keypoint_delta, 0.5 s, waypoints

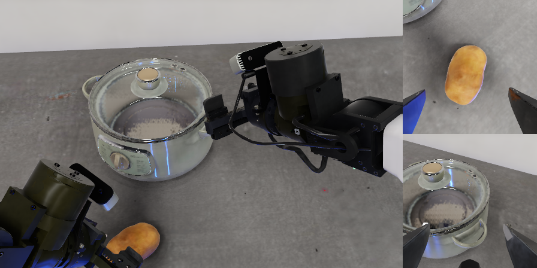R 45 390 434, -45 48 75, 87 3 49, 76. L -132 505 246, 28 86 44, 80 5 -60, 84. Camera 610, 0 74 68, 100 0 0

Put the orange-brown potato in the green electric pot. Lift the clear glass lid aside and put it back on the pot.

R413475571492523454459517478 L503500502495501496505502494
